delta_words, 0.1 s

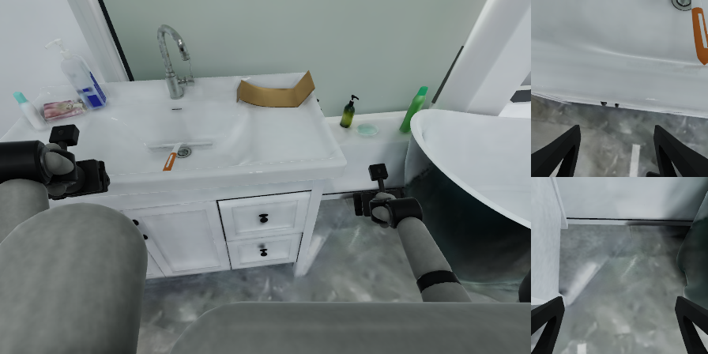R 331 637 515, 11 69 72, 98 -17 2, 89. L -400 446 411, -15 79 60, 97 1 23, 59. Base. Camera 490, 0 72 69, 100 0 0

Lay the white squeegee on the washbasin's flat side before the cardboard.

R tipaway 0 L right 0 open 1 B510497495
